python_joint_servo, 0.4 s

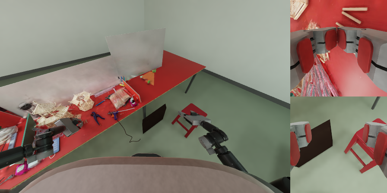R joints -108 92 -112 109 -28 -48 -154, 538 -407 60, 75 0 -67, -1 -100 -2, 106. L joints -61 -30 118 -103 18 43 -30, 440 683 15, 54 30 -79, -54 -60 -60, 10. Torso joints 130. Base. Camera 81 1 808, 67 2 -74, 1 -100 -1
right.servo_j([-1.886, 1.613, -1.946, 1.909, -0.486, -0.843, -2.692])
right.gripper.move(0.106)
left.servo_j([-1.059, -0.524, 2.061, -1.798, 0.314, 0.751, -0.525])
left.gripper.move(0.010)
torso.move(0.130)
base.move(0.000, 0.000, 0.000)

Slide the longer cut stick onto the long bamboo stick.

left.servo_j([-0.979, -0.418, 1.984, -1.924, 0.239, 0.801, -0.531])
left.gripper.move(0.009)
